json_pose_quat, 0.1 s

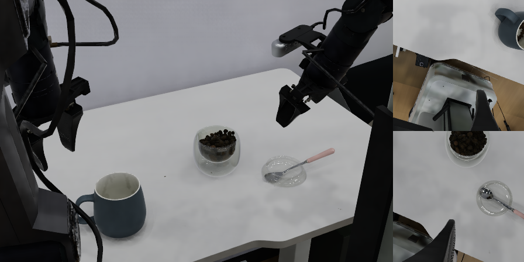R 239 -201 198, 39 17 -91, 40 -92 0, 100. L 204 234 252, 9 -10 -99, 42 -90 13, 41. Camera -435 326 669, 76 -37 -53, -43 -90 0
{"right": {"position": [0.239, -0.201, 0.198], "rotation": [0.043, -0.956, -0.199, -0.212], "gripper": 0.100}, "left": {"position": [0.204, 0.234, 0.252], "rotation": [0.058, 0.973, 0.219, 0.035], "gripper": 0.041}}

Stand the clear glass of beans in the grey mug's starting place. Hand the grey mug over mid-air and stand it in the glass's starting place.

{"right": {"position": [0.267, -0.184, 0.180], "rotation": [0.041, -0.944, -0.223, -0.241]}, "left": {"position": [0.231, 0.216, 0.235], "rotation": [0.048, 0.962, 0.270, 0.011], "gripper": 0.040}}
